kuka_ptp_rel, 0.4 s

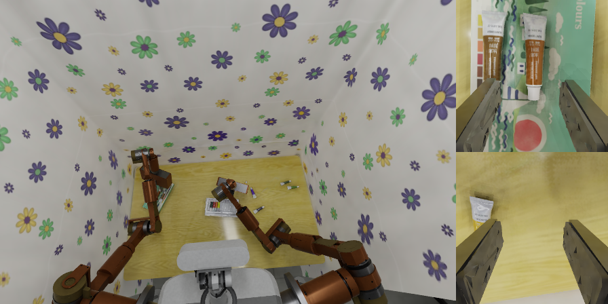R joints -39 109 72 -94 158 -108 53, 459 -89 60, 26 -9 -96, 36 93 0, 31. L joints 12 94 64 71 31 -130 38, 482 327 62, -30 14 -94, 43 90 0, 31. Camera 75 -36 1255, 45 -3 -89, -8 -100 -1

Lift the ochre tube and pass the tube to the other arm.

R: PTP_REL {A1 -1.40, A2 -1.87, A3 0.75, A4 -1.00, A5 -1.52, A6 -1.69, A7 10.79}
R: GRIP(30.8)
L: GRIP(31.1)
